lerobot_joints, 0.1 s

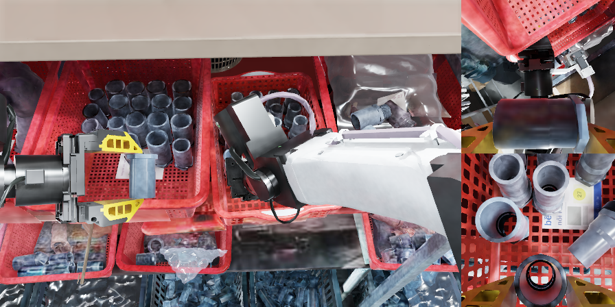R joints 31 110 62 -13 14 23, 389 -38 64, 52 4 -85, 8 -100 0, 33. L joints 9 88 53 -37 63 -73, 312 131 198, 28 -86 -43, 83 0 55, 56. Camera 50 14 616, 58 -2 -82, -3 -100 0
{"right_j1.pos": 31.4, "right_j2.pos": 110.4, "right_j3.pos": 62.2, "right_j4.pos": -13.5, "right_j5.pos": 14.4, "right_j6.pos": 22.9, "right_grip.pos": 35, "left_j1.pos": 9.3, "left_j2.pos": 87.8, "left_j3.pos": 52.7, "left_j4.pos": -36.9, "left_j5.pos": 63.5, "left_j6.pos": -72.7, "left_grip.pos": 60}

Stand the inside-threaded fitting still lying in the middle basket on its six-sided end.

{"right_j1.pos": 31.0, "right_j2.pos": 110.2, "right_j3.pos": 61.9, "right_j4.pos": -12.7, "right_j5.pos": 14.9, "right_j6.pos": 22.5, "right_grip.pos": 32, "left_j1.pos": 9.3, "left_j2.pos": 87.8, "left_j3.pos": 52.7, "left_j4.pos": -36.9, "left_j5.pos": 63.5, "left_j6.pos": -72.7, "left_grip.pos": 48}
